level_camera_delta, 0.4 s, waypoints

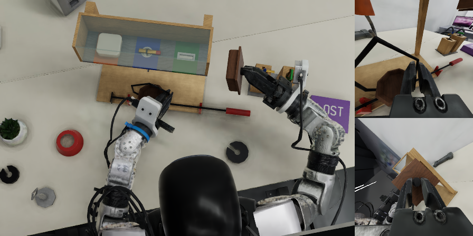R 148 881 346, -82 -19 54, 26 72 64, 16. L -19 1008 339, 52 22 82, 84 -1 -54, 4. Camera 1085, 0 96 27, 100 0 0

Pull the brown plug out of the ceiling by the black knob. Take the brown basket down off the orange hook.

R527525469493504466484 L533499504499528501496
